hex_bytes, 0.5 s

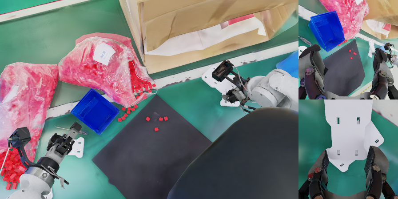R 299 983 326, -22 93 30, 69 -6 72, 71. L -232 816 142, 28 49 83, 60 -76 24, 90. Camera 1024, 0 96 28, 100 0 0

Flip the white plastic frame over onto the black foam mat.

A193F4527C548FFB2F89C64B9448F05436E060D415
